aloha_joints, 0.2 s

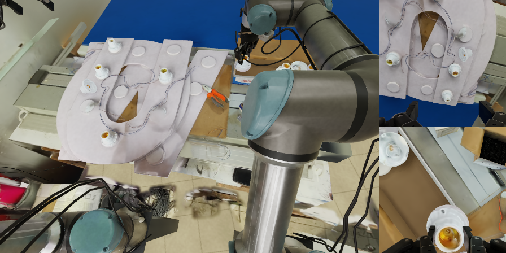R joints 94 -48 60 -102 -90 -49, 755 -89 136, 0 0 -100, -80 60 0, 43. L joints 102 -93 79 -101 -90 -1, 521 526 484, 41 9 -91, -22 98 0, 88. Camera 78 -7 752, 44 15 -89, 17 -98 -8
[1.775, -1.621, 1.375, -1.757, -1.567, -0.013, 1.00, 1.648, -0.840, 1.041, -1.774, -1.573, -0.853, 0.50]

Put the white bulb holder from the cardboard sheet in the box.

[1.775, -1.621, 1.375, -1.757, -1.567, -0.013, 1.00, 1.622, -0.791, 0.967, -1.750, -1.573, -0.924, 0.03]
